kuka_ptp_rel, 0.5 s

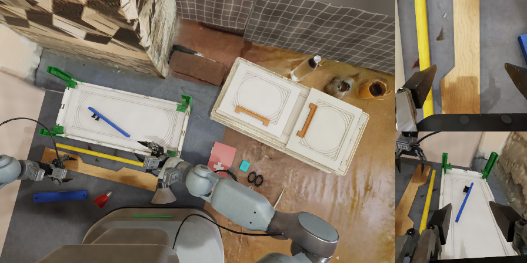R joints -47 38 -42 110 13 1 -2, 313 51 269, 38 83 -41, 92 -28 29, 53. L joints 40 -16 47 -81 3 -17 37, 215 407 81, -8 -33 -94, -97 24 0, 90. Camera 303 -199 1137, 9 2 -100, 0 -100 -2

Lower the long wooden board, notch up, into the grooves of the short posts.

R: GRIP(54.2)
L: PTP_REL {A1 0.71, A2 -3.40, A3 0.68, A4 2.68, A5 1.15, A6 0.64, A7 -1.53}
